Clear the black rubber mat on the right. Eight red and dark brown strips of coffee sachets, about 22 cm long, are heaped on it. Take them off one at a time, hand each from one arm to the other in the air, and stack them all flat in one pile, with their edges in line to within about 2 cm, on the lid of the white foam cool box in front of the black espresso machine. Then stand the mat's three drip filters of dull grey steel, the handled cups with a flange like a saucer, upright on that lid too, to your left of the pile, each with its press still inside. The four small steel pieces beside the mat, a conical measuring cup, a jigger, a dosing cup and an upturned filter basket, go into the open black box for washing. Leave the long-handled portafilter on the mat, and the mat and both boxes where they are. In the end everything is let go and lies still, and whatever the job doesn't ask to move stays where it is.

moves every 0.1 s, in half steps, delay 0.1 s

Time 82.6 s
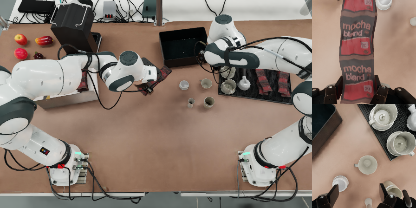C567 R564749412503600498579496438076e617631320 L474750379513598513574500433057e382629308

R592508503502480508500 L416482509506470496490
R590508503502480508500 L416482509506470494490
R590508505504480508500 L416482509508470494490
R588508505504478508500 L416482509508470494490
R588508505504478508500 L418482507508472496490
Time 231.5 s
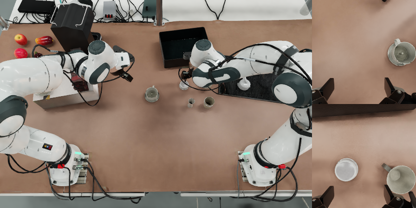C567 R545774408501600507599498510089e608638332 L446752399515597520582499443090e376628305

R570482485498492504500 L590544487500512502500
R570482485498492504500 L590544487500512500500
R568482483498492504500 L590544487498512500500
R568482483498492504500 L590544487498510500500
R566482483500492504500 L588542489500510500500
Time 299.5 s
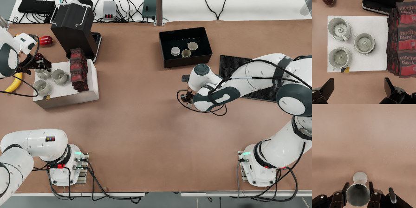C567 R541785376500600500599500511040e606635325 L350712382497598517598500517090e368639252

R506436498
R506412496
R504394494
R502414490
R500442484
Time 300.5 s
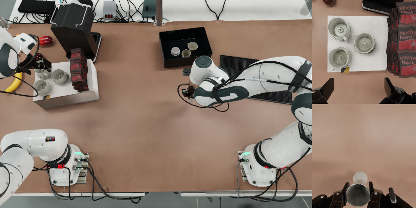C567 R542771377502600501599498510040e612631316 L350712382497598517598500517090e368639252

R502496492
R504494498
R504494502
R504494502
R502496502
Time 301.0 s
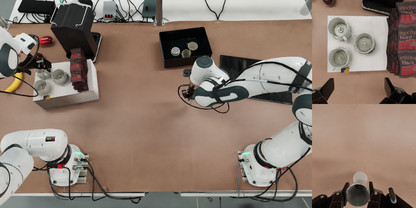C567 R542771375501600499599500511040e612631315 L350712382497598517598500517090e368639252

hold
hold
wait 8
R498474504
R500446508
R504426528
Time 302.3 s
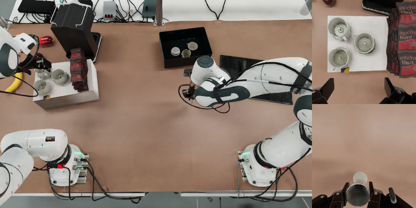C567 R542769376500600500599500511040e613630314 L350712382497598518598500517090e368639252

R509414546
R517428568
R521448582498496498490
R523470592
R523484596496496496490
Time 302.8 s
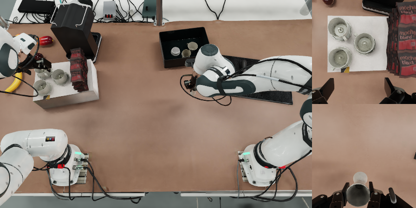C567 R544757385499600502599501511039e616629311 L350712382497598518598500517090e368639252

R517494600494498496490
R513502604494498496490
R510508608494498494490
R512512610494498494490
R512512610496496494490
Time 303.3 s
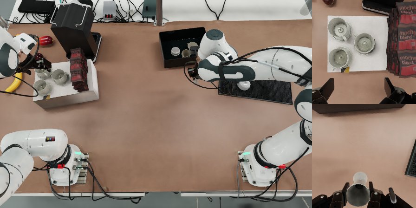C567 R548753401497600502599502512039e616631317 L350712382497598517598500517090e368639252

R514512612496496494490
R516512612496496492490
R518510614496496492490
R520512614496496492490
R522514616496496492490
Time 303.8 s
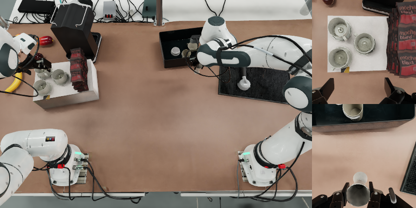C567 R550752418497600501599503513039e613634327 L350712382497598517598500517090e368639252

R522516616498496492490
R522518616498496490490
R522518616498496490490
R522518616496496490490
R524520618498496490490
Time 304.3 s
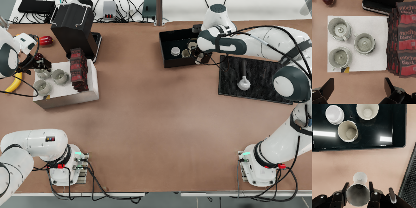C567 R553751435496600501599504514039e611640338 L350712382497598517598500517090e368639252

R526520616498496490490
R523522590498496490490
R521522582498496490490
R519522572498498490490
R519520568498498488490
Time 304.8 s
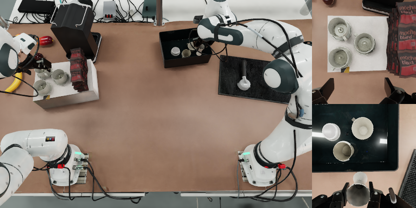C567 R556752450495600501599504515039e609647347 L350712382497598517598500517090e368639252

R519520560498498488490
R519520556498496488490
R519520550498496488490
R519520546498498488490
R519520542498498488490
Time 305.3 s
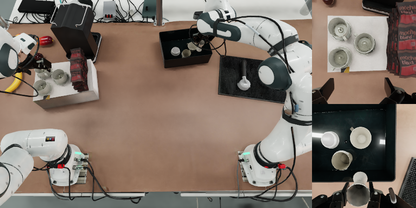C567 R556751458495600500599504515039e608652352 L350712382497598517598500517090e368639252

R519522540498498488490
R521522538498498488490
R521522536500498488490
R520522530500498488490
R520522524500498488490
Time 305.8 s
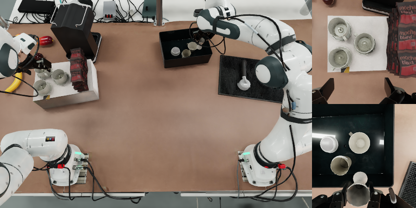C567 R557751462495600500599505515039e607655355 L350712382497598517598500517090e368639252

R518520520498498488490
R520520516498498488490
R520520516498498488490
R520520516498498488490
R516520516500498490490
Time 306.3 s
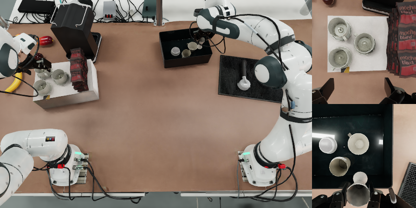C567 R558752463497600500599503515039e607656356 L350712382497598517598500517090e368639252

R508514514500498494490
R500506508
R498498502
R498492500
R498492496
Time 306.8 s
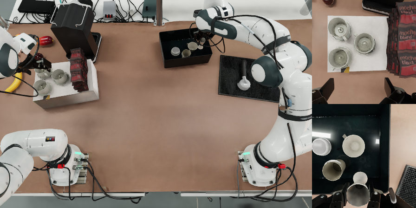C567 R559755465500600499599500516039e606659358 L350712382497598517598500517090e368639252

R500494496
R502498494
R504498494
R504498494
R504498494
R502498494
R502498494
R502520496
R502540496
R502566498
R500586506
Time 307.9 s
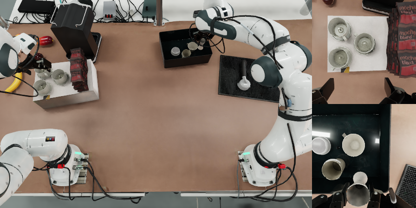C567 R559756464501600498599499516039e606660359 L350712382497598518598500517090e368639252

R496600510
R494608514
R494606516
R494600518
R494580518
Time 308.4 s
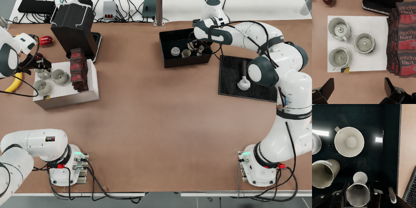C567 R560772463501600497599500516039e605663361 L350712382497598518598500517090e368639252

R494562518
R494548518
R494538518
R494528518
R494522518
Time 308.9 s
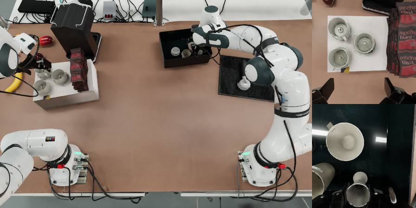C567 R560782463501600497599500516039e604667363 L350712382497598518598500517090e368639252

R494516518
R494514518
R494512514
R496510512
R496506508502500500522
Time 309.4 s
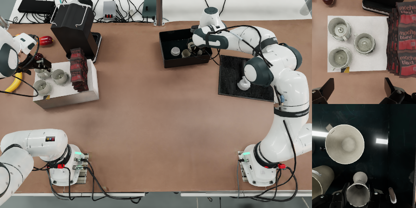C567 R560784464500600499599500516039e604668364 L350712382497598518598500517090e368639252

R498502506502500500522
R498498504502500500522
R498498502500500500517
R500478500500500500507
R500460498
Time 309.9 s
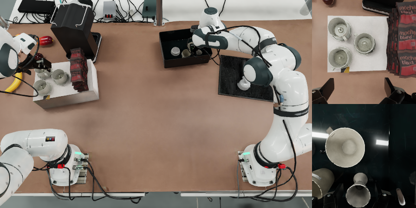C567 R559784465500600500599500516061e604669364 L350712382497598518598500517090e368639252

R500436496498500500506
R502414488
R504398482496500498506
R504390476
R498392466498500498507
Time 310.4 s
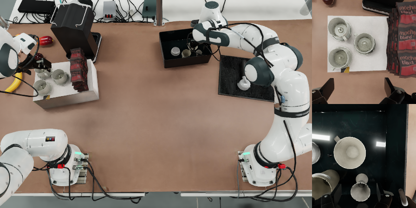C567 R558774468500600502599500516068e604667363 L350712382497598518598500517090e368639252

R493400458500500500500
R481412446502502500507
R475422432504502500500
R469430418504504500506
R467432414506504500500
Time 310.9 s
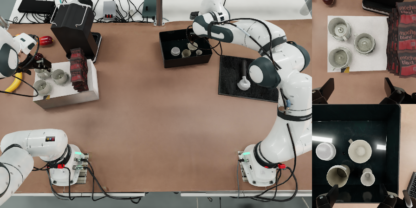C567 R554758466499600505598500518077e604659357 L350712382497598518598500517090e368639252

R467434416510504500507
R469434416510504500500
R471436418512506500507
R471436418512506502500
R475440422510504502505
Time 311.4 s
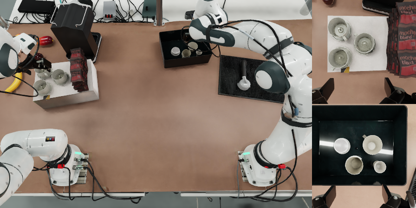C567 R544747456498599512598500518086e604650348 L350712382497598518598500517090e368639252

R479444424510504502500
R493462440506504502500
R503478454
R512492466
R514498472
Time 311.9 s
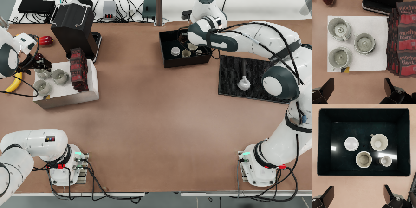C567 R539739449497598517598500518089e605644340 L350712382497598518598500517090e368639252

R514498476
R514496476
R512496476
R510496480
R508498486
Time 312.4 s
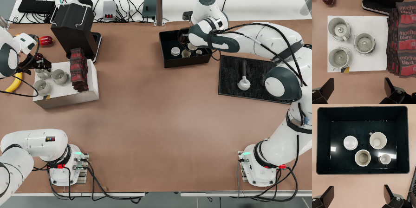C567 R540739447497598517599500517089e606642339 L350712382497598518598500517090e368639252

R504500494
hold
R498504504
R496504506
R496504506
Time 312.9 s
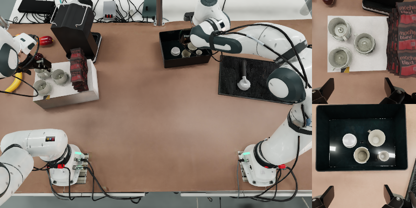C567 R541738445497598517599500516089e607641337 L350712382497598518598500517090e368639252

R496504506
R496504506
R496504506
R496504506
R496504506
R496502506
R496502506
R496502504
R496500504
R498498504
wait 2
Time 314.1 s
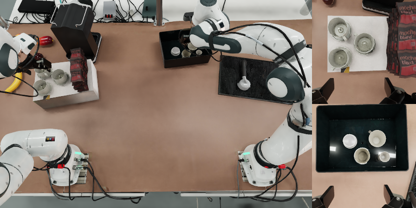C567 R541739446497598517599500516089e606641338 L350712382497598518598500517090e368639252

hold
hold
hold
hold
hold
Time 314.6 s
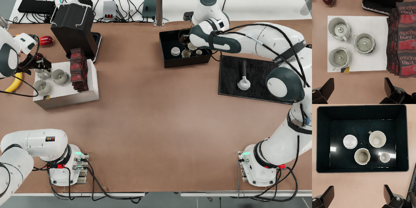C567 R540738446497598517599500516089e606642338 L350712382497598518598500517090e368639252

done
